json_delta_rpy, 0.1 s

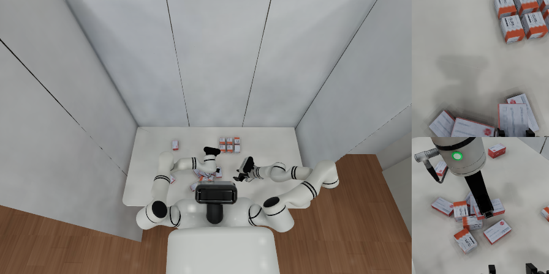R 289 -149 159, 26 48 -84, 88 -48 0, 45. L 342 -4 91, 23 -5 -97, -23 -97 0, 30. Camera -159 16 1396, 50 2 -87, -1 -100 -2

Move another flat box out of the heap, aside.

{"right": {"grip": 0.77}, "left": {"position": {"x": 13.6, "y": 5.4, "z": -2.5}, "rotation": {"roll": 0.1, "pitch": -0.1, "yaw": -0.2}, "grip": 0.33}}
